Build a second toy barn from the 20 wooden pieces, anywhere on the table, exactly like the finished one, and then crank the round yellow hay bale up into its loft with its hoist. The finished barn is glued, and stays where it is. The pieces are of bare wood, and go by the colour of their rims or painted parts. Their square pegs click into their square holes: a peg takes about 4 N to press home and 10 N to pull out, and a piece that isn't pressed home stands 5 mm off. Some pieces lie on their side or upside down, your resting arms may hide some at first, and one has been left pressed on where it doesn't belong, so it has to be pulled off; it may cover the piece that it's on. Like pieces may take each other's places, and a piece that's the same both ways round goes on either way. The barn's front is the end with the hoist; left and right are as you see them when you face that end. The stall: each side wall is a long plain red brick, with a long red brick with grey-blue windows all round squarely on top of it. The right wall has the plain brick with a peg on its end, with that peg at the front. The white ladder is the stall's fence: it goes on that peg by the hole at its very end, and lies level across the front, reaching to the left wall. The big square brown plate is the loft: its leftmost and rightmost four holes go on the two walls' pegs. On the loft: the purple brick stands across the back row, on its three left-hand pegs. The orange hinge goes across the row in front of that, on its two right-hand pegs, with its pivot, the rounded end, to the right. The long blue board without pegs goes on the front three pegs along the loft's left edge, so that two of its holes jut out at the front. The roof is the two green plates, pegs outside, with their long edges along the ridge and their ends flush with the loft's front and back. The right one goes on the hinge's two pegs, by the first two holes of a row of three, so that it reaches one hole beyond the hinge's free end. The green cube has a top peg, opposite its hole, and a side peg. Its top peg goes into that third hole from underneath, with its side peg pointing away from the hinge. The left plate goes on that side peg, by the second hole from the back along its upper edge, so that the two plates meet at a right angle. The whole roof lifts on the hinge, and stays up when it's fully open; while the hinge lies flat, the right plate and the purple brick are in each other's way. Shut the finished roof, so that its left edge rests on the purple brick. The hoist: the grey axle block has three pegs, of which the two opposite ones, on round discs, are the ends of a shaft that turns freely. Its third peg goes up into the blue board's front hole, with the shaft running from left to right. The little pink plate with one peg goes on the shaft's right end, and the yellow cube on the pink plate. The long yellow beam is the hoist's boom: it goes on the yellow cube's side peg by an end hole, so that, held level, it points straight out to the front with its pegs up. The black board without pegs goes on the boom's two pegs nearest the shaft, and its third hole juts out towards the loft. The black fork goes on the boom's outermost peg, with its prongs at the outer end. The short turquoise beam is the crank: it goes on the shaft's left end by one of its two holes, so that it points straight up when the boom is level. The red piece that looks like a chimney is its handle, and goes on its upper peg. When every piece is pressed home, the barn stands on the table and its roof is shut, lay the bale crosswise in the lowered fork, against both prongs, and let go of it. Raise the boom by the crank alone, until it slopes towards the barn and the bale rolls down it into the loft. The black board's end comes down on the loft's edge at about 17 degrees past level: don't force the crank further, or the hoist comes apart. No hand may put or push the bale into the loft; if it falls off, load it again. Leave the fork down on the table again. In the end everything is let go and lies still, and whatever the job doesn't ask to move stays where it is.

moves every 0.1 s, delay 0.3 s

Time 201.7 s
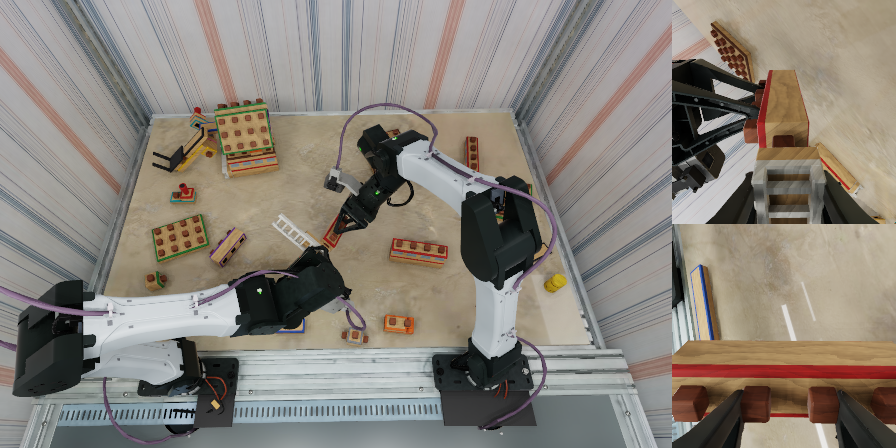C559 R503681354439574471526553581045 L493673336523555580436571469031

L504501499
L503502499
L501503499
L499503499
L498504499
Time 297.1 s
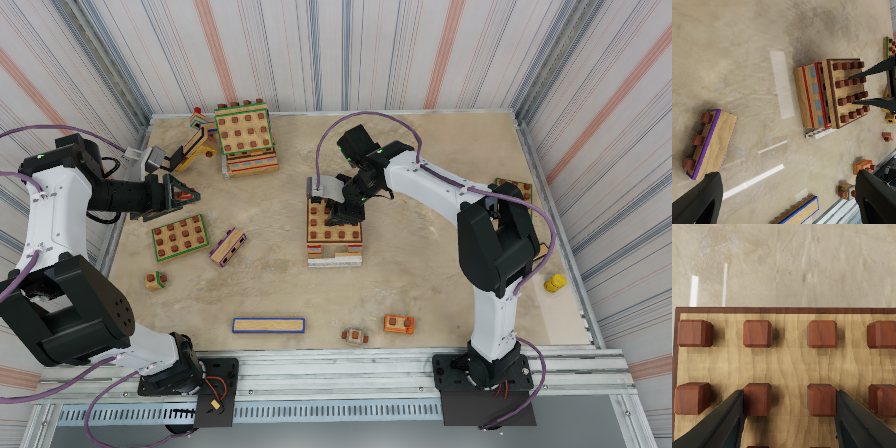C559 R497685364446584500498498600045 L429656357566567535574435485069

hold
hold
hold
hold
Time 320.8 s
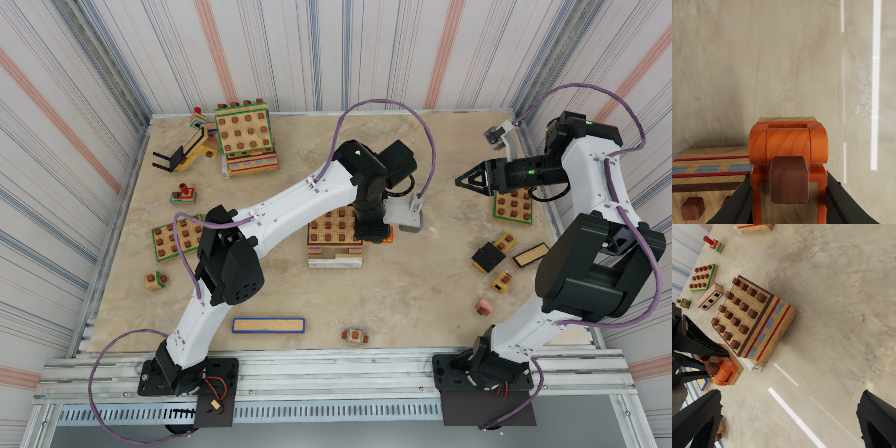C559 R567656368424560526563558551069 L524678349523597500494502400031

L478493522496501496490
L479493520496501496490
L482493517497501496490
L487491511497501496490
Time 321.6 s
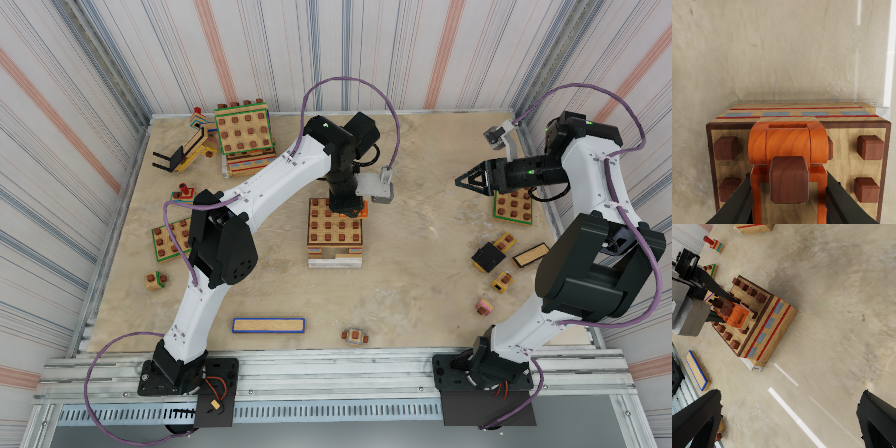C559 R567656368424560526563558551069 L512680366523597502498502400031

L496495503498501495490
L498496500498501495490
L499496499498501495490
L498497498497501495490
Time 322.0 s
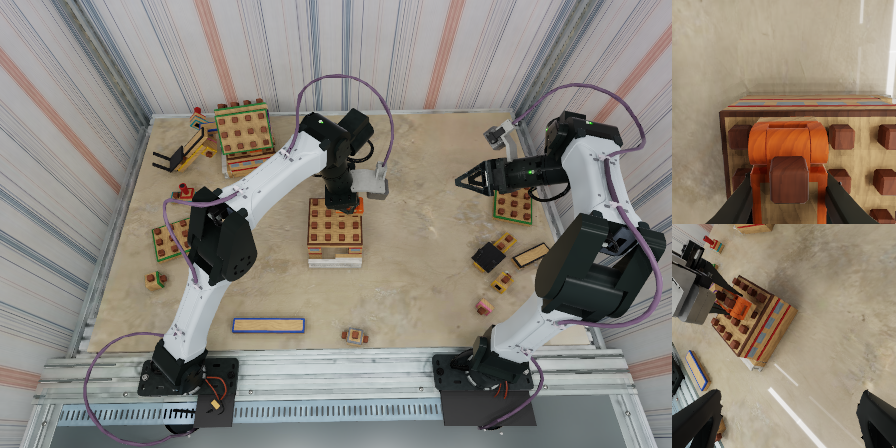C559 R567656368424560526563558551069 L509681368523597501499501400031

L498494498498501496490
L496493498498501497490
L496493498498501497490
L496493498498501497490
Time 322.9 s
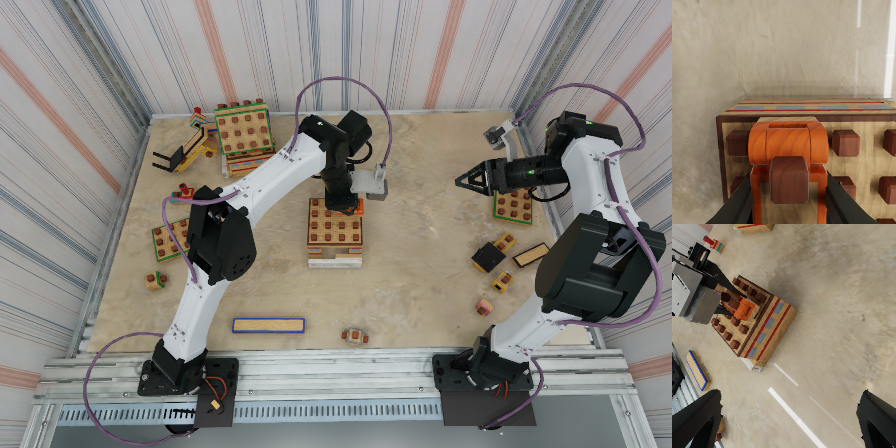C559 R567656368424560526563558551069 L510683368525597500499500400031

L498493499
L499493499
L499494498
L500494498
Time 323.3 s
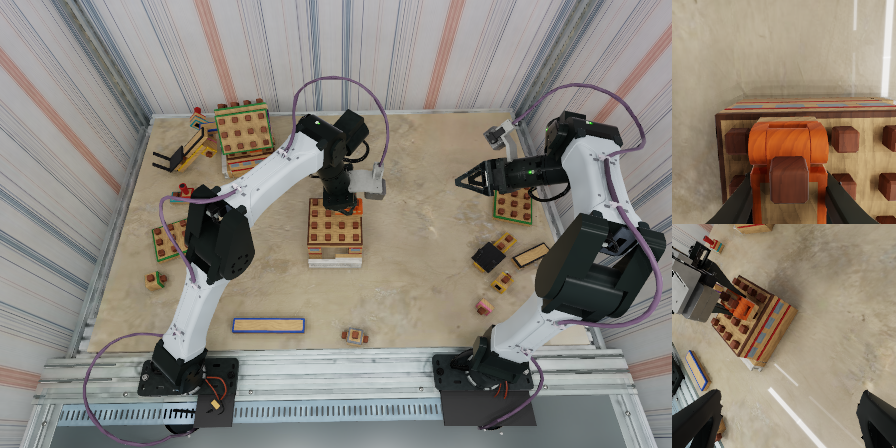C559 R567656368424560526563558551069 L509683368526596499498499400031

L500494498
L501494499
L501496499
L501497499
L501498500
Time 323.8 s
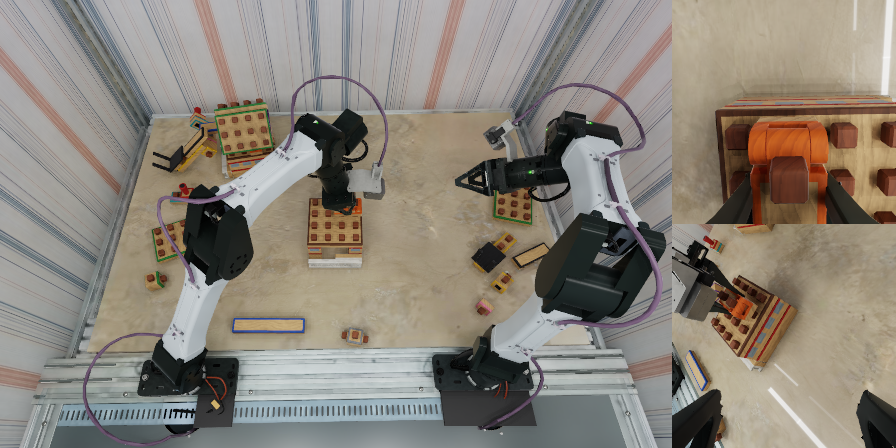C559 R567656368424560526563558551069 L509682368527596499498500400031

L501498500
L502498500
L502498501
L501498501
L501498501
L501498501
L501498501
L503500499
L504502498
L504502498
L504502498
L504503498
L503504499
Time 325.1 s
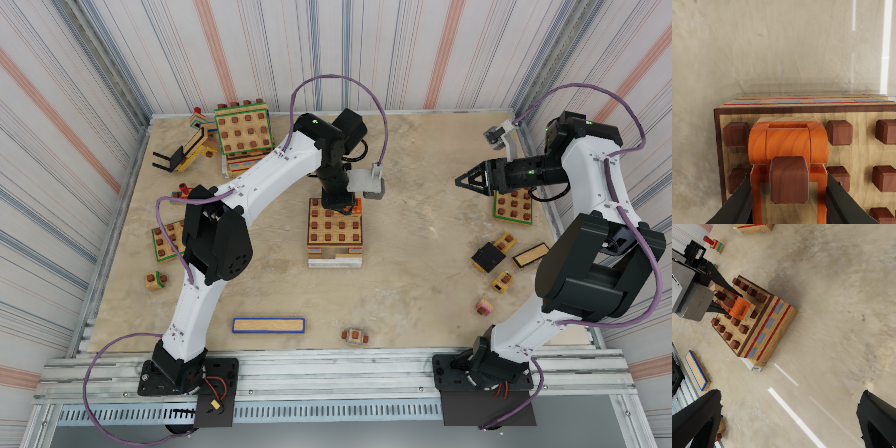C559 R567656368424560526563558551069 L509681368527596499498499400031

L503504499
L503504499
L503504499
L502504499
L501504499
L501504499
L501502500
hold
L501499501
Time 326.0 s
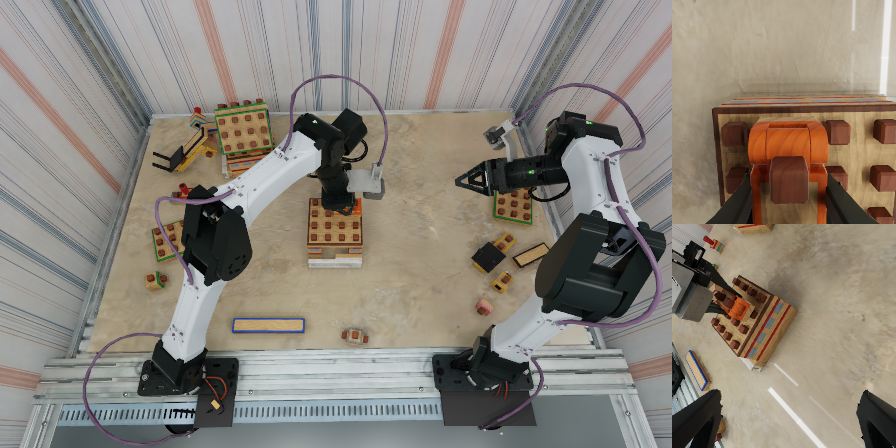C559 R567656368424560526563558551069 L509682367526596498498499400031

hold
hold
hold
hold
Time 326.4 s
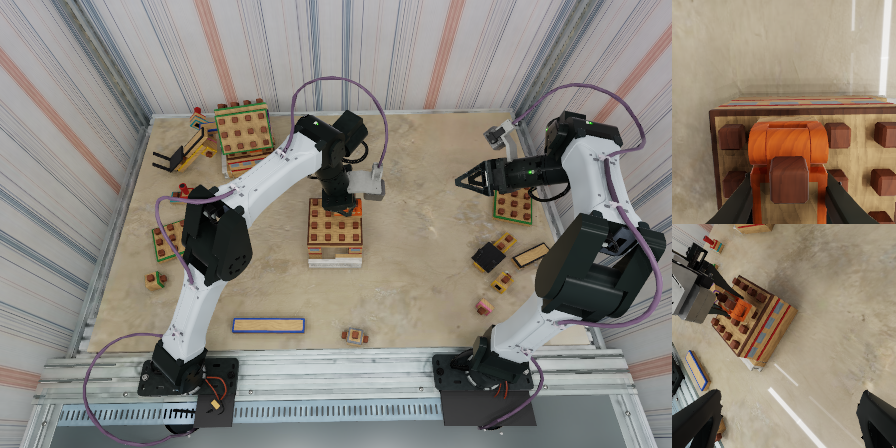C559 R567656368424560526563558551069 L509682367527596499499499400031

L501500500501501500490
hold
hold
hold
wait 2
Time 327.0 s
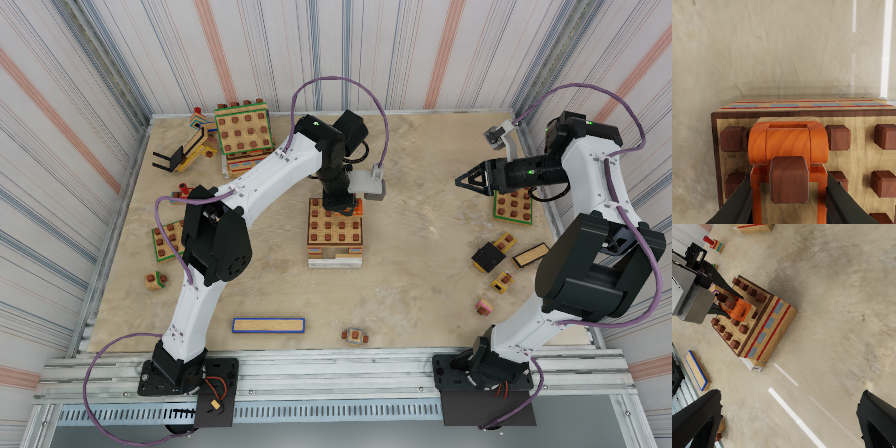C559 R567656368424560526563558551069 L509682367527596499498499400031

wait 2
L499502502
L499504503
L499504503
L499504502
L499503502
L499503501
L498503501
L498503501
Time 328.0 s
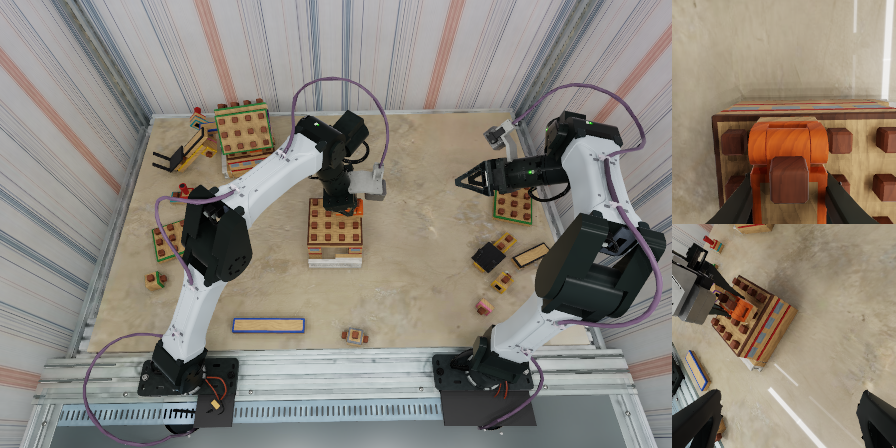C559 R567656368424560526563558551069 L510682367527596499498500400031

L499502501
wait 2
L499502502
L499504502
L499503502
L499504501
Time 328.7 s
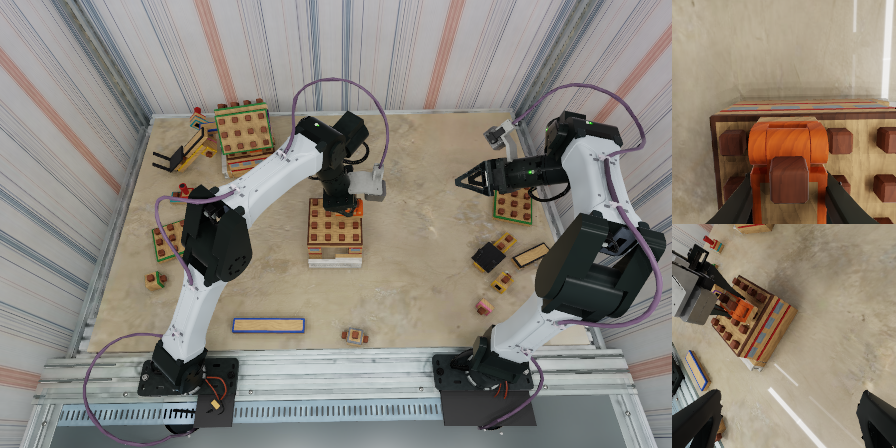C559 R567656368424560526563558551069 L510683367527596499498500400031

L499503501
L499503501
L499504501
L499504501
L499503501
L499503501
L499503501
L500503501
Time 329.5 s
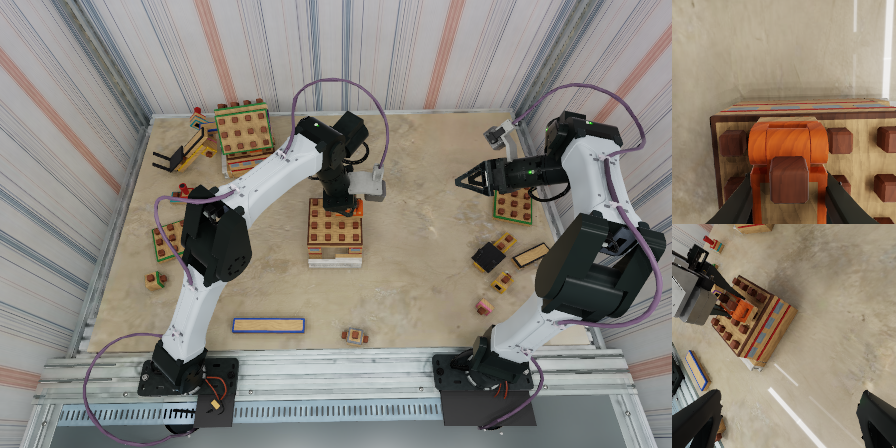C559 R567656368424560526563558551069 L510683367527596499497500400031

L499503501
L500503501
L500503501
L500503501
L500503501
L500503501
L500503501
L500503501
L500503501
L500502501
L500503501
L500502501
L500502501
L500502501
L500502501
L499499499500499501490
L499495498499499502490
L499494498
L501492499
L500489500501499499490
L499489501
L499489501
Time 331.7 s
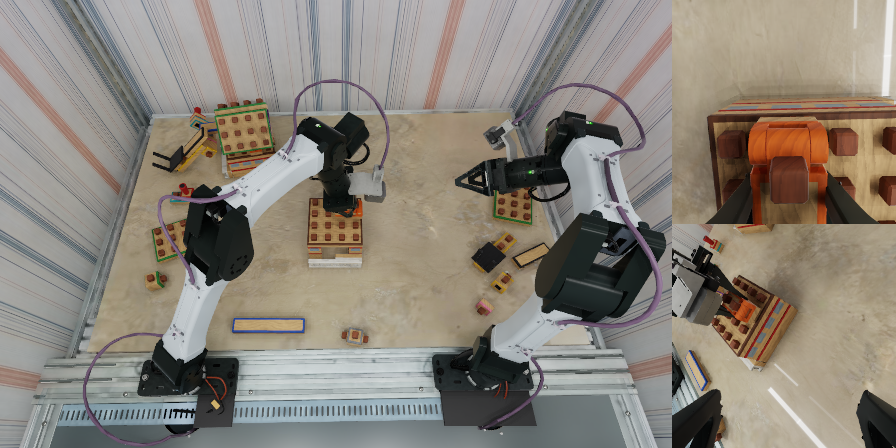C559 R567656368424560526563558551069 L509684368526597499498499400031

L499489501
L500489501
L500489501
L499489501
L500490501
L500490501
L500490501
L500490500
L500490500
L500491501
L500491500
L500492500
L500493500
L500495500
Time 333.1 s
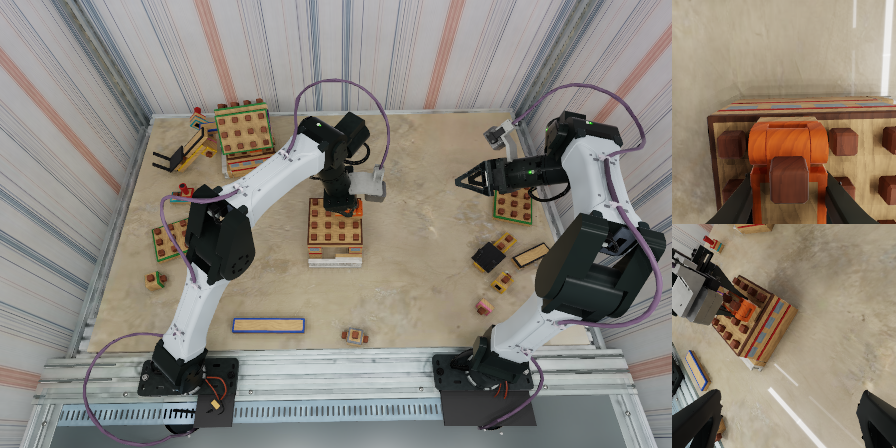C559 R567656368424560526563558551069 L510684368526597499498499400031

hold
L500503498
L500504498
L500504498
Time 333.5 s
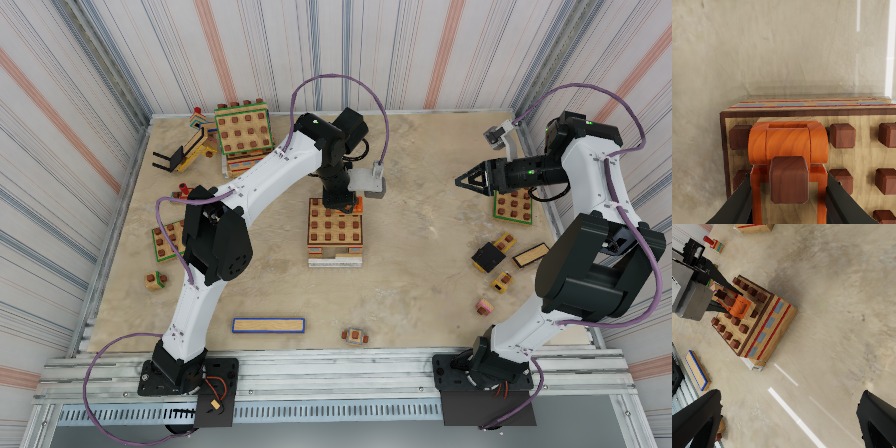C559 R567656368424560526563558551069 L509681368527596501498501400031

L500504498
L500503498
L500503498
L500503498
L500503499
L500503499
L500503497
L500503496498500501490
L500504497
L501505498498500500490
L501504498
L501505498
L501505498
L501505498
L501505498
L501505498
L501505498
L501504498
L501504498
L501504498
L501504498
L501504499
L500504499
L500504499
L500504499
L500504499
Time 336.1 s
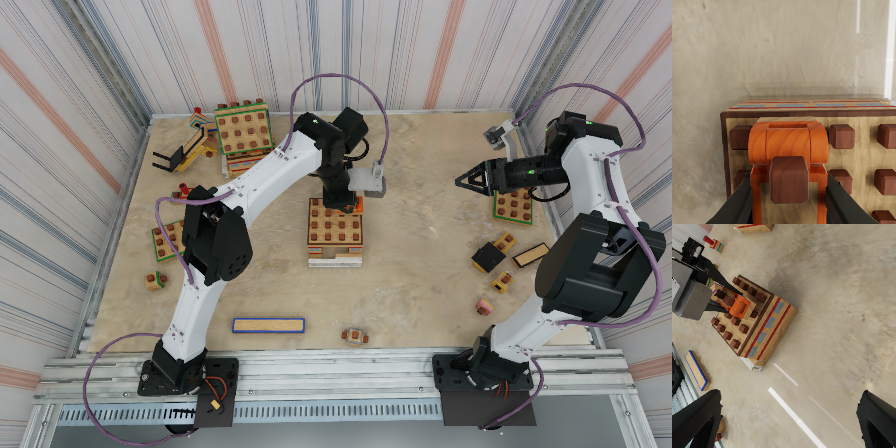C559 R567656368424560526563558551069 L510681368528596500499501400031

L500504499
L499503500
hold
hold
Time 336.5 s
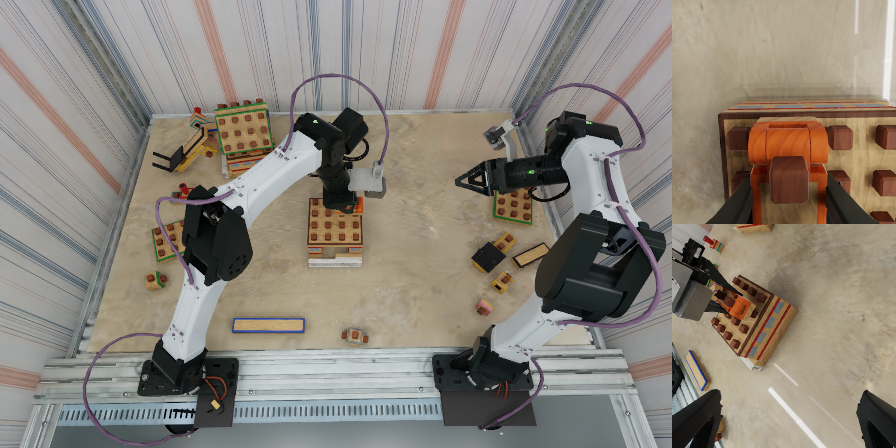C559 R567656368424560526563558551069 L510681368528596500499500400031

hold
hold
L500501500
L500502499501501501490
L500502500
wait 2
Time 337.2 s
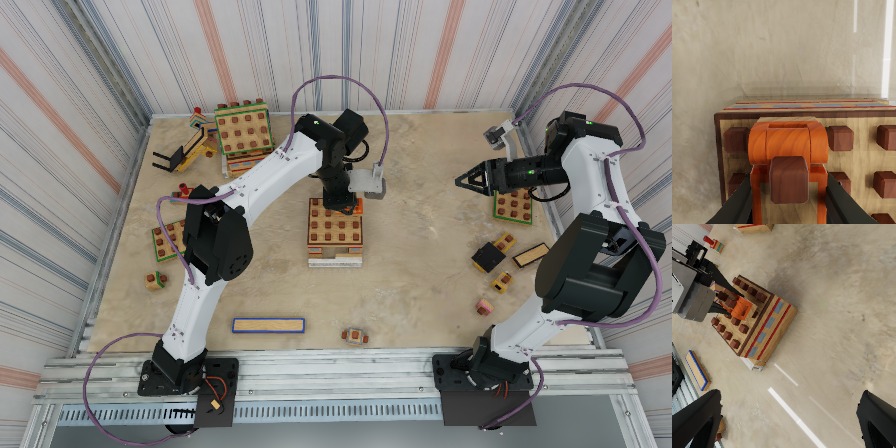C559 R567656368424560526563558551069 L509682367527596499499499400031

hold
hold
hold
hold
hold
L500499502
L500499502
L500499502
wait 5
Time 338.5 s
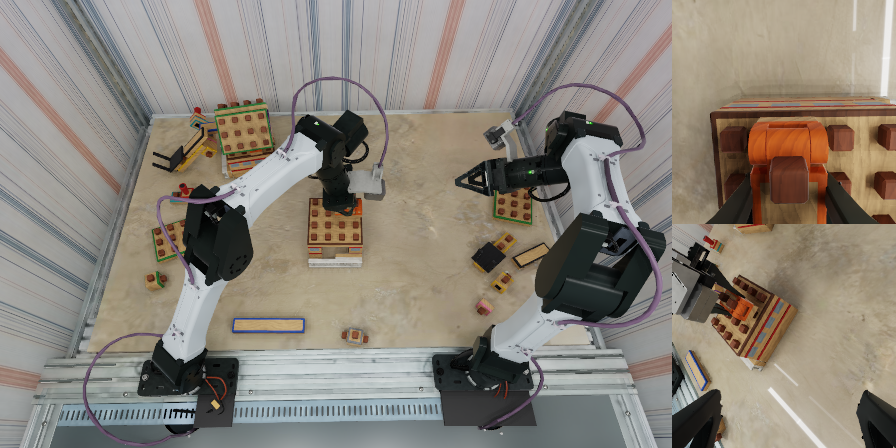C559 R567656368424560526563558551069 L509683368526596499499499400031

hold
L501500500
L502502499
L502502499
L501502499
L501502498
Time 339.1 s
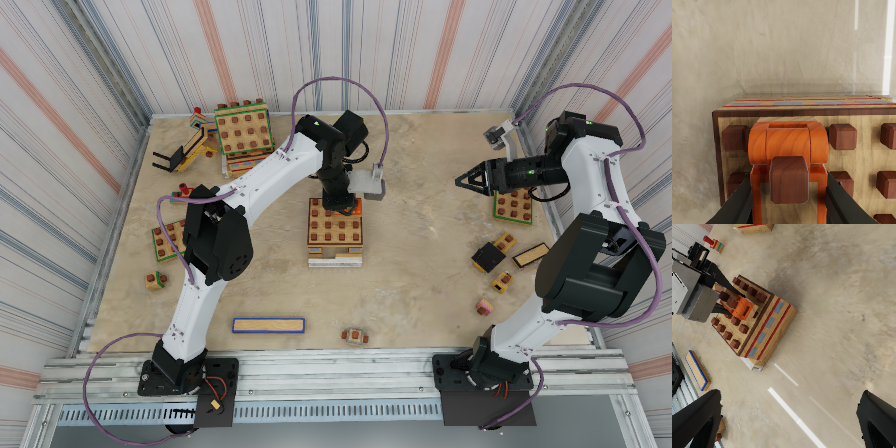C559 R567656368424560526563558551069 L509683368526596500499500400031

L500502498
L500502497
L500502497
L500502498
L500502498
L500502498
L500502498
L500502498
L498498499
L497494499498500500490
L498494500
L499493502
L501493500500500499490
L502493498
L501493497
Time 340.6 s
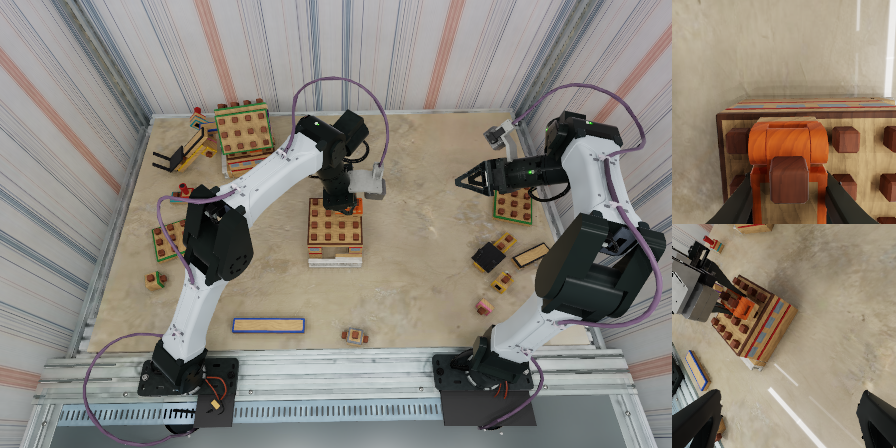C559 R567656368424560526563558551069 L510683368527596500498501400031

L500494498
L499494498
L499494498
L499494498
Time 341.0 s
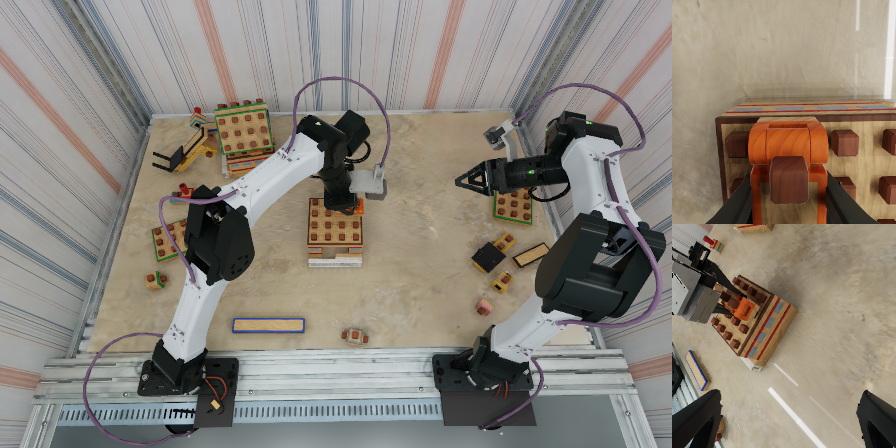C559 R567656368424560526563558551069 L510683368527596500498501400031

L499494498
L499494498
L499494499
L500494499
L500494499
L500494499
L500494499
L500495499
L500495499
L500495499
L500495499
L500495500
L501496500
L501497500
hold
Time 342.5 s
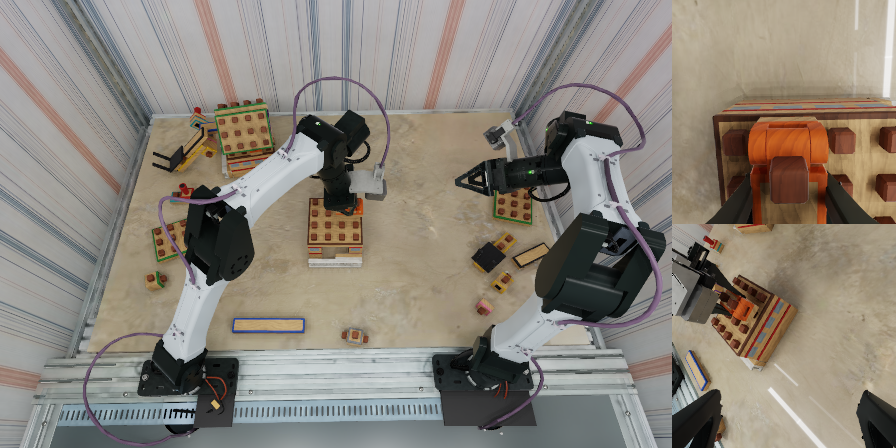C559 R567656368424560526563558551069 L510682368526596500498500400031

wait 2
L499501501
L498502501
L498502501
L499503500
L499504500
L499505500
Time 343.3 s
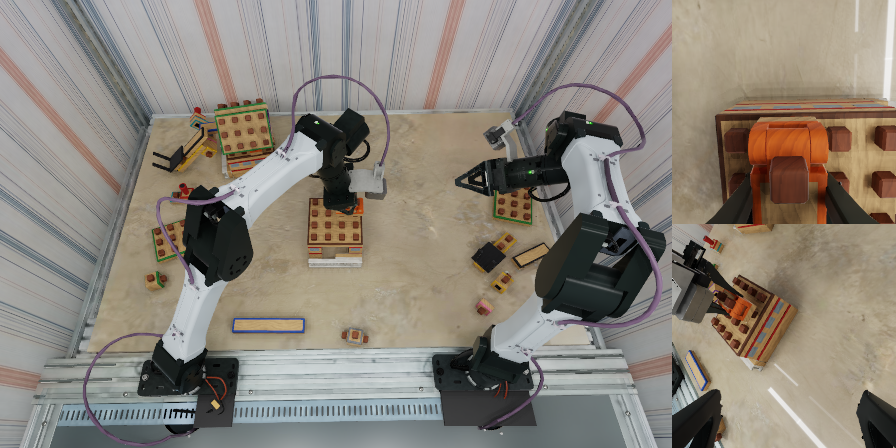C559 R567656368424560526563558551069 L510681368527596500498501400031

L499505500
L499505501
L500504501
L500502502
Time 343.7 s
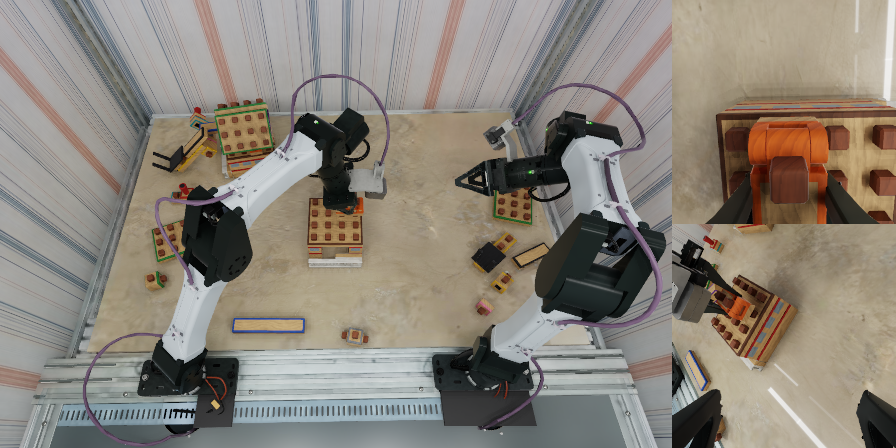C559 R567656368424560526563558551069 L510681367527596500498501400031

L500502502
L500501502
L501500502
L501500502
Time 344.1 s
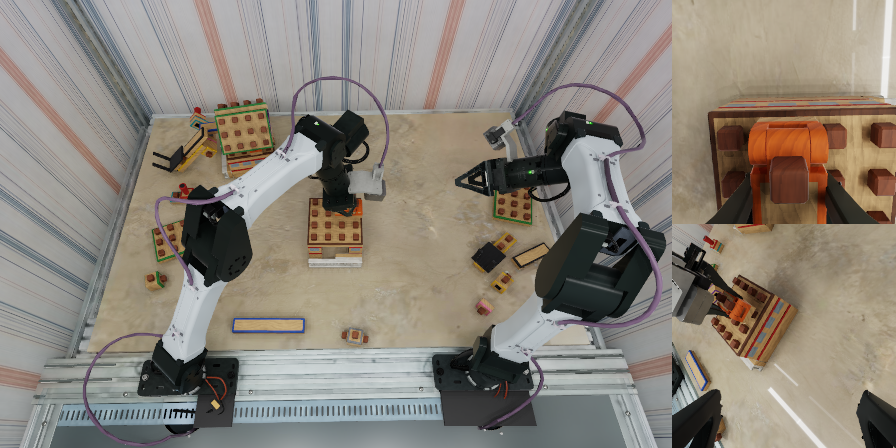C559 R567656368424560526563558551069 L509682367526596499498499400031

L501500502
hold
hold
hold
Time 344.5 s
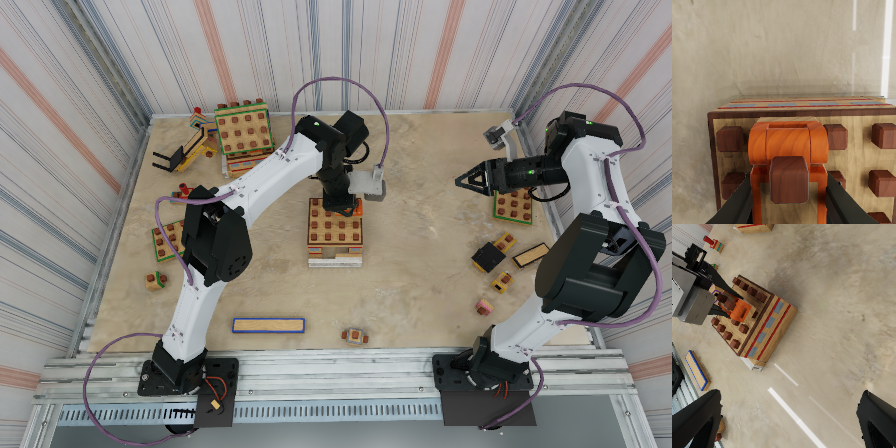C559 R567656368424560526563558551069 L509682367527596499498500400031

hold
L499501501
L499501502
L499501502
L499501501
L499501502
L499501502
L499501501
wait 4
L500502501
L500504501
L500504501
L500504501
L500504500
L500504499
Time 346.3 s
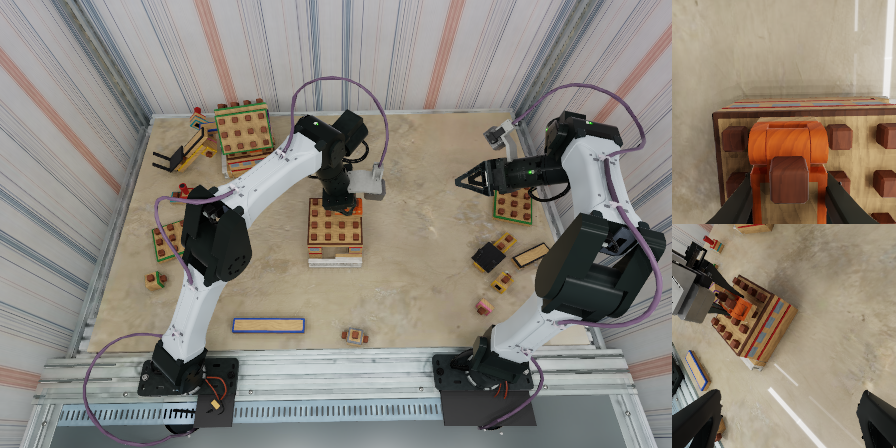C559 R567656368424560526563558551069 L509682368527596500498501400031

L500504499
L500503499
L500502500
L500502500
L500502500
